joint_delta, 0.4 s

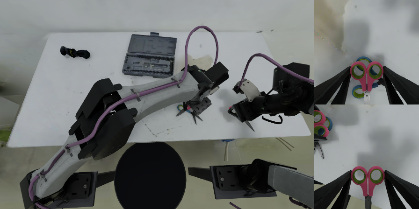R joints -14 75 36 -36 -13 -38, 244 -334 61, 30 15 -94, 43 -90 0, 62. L joints -60 147 126 -50 -2 -5, 292 -180 22, 19 -26 -95, -82 -57 0, 62. Camera 57 0 548, 40 -3 -92, -4 -100 2

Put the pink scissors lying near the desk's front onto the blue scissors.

R500500500500500500459 L500502516485500500458
